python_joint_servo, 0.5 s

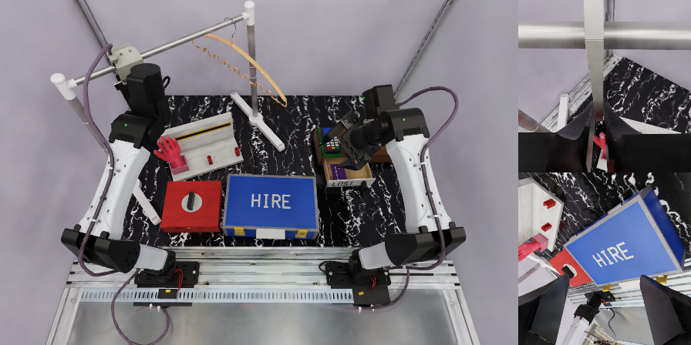R joints 8 83 100 -82 -12 55, 277 -197 289, 39 25 -89, -60 -66 -45, 76. L joints -14 80 95 -31 -50 -11, 384 343 412, 79 59 -17, 60 -80 -3, 7. Camera -171 12 947, 50 0 -86, 0 -100 0
right.servo_j([0.142, 1.451, 1.752, -1.424, -0.212, 0.953])
right.gripper.move(0.076)
left.servo_j([-0.248, 1.404, 1.661, -0.541, -0.864, -0.187])
left.gripper.move(0.007)

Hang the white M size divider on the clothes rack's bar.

right.gripper.move(0.077)
left.servo_j([-0.245, 1.381, 1.583, -0.466, -0.840, -0.182])
left.gripper.move(0.000)
